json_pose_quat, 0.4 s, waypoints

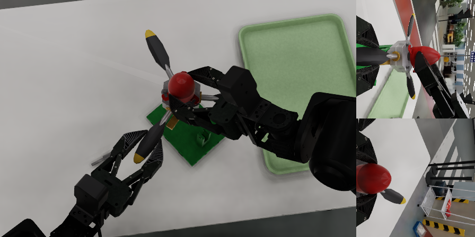R 472 18 220, 60 62 -51, 72 -70 -1, 52. L 386 84 167, 74 -62 -27, -64 -77 0, 31. Camera 151 55 1082, 28 -3 -96, -10 -99 0
{"right": {"position": [0.472, 0.018, 0.220], "rotation": [0.195, -0.802, -0.337, -0.454], "gripper": 0.052}, "left": {"position": [0.386, 0.084, 0.167], "rotation": [0.207, 0.750, -0.270, 0.568], "gripper": 0.031}}

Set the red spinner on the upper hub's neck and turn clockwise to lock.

{"right": {"position": [0.471, 0.017, 0.216], "rotation": [0.194, -0.803, -0.336, -0.452], "gripper": 0.040}, "left": {"rotation": [0.209, 0.745, -0.272, 0.573], "gripper": 0.026}}
